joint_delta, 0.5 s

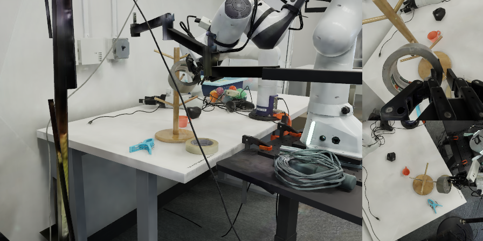R joints 17 -23 38 -161 -59 136 -21, 345 219 249, 70 -34 -62, -67 -62 -41, 24. Camera -438 1035 391, 71 -66 -25, -68 -73 1

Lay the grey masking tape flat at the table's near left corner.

R531447466472540524439476
